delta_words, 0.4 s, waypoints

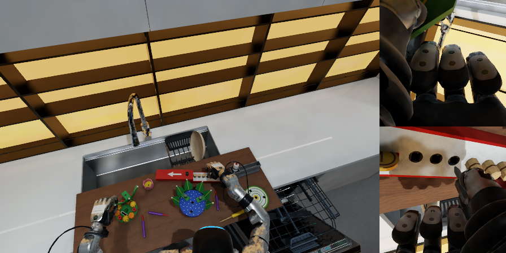R 87 962 454, -50 86 -9, 28 7 -96, 13, tips 15 -93 141, 11 -116 139, 12 -90 92, 28 -90 92, 44 -95 87. L -307 832 261, 36 82 45, -13 -43 89, 4, tips -4 104 130, -7 119 129, 0 97 84, 14 99 85, 28 102 82. Camera 1038, -1 78 63, 100 1 0

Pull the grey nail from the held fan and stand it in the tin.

R right 0 close 13t500500500i500500500 L left 78 down 4 away 7 ccw 16 close 4t500499500i500500500
